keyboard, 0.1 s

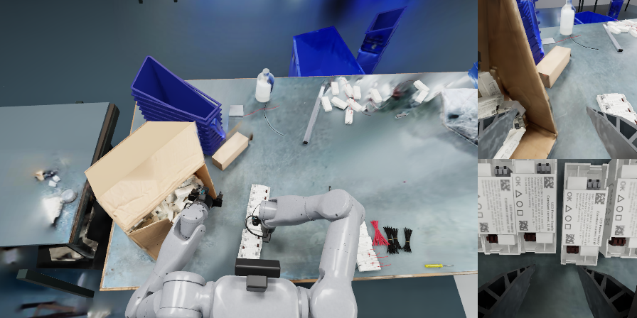R 122 1332 424, 1 100 -1, 19 0 98, 46. L -129 1149 552, 18 56 81, 98 1 -22, 78. Camera 1358, -1 85 53, 100 1 0

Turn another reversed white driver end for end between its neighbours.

R> a1 w1
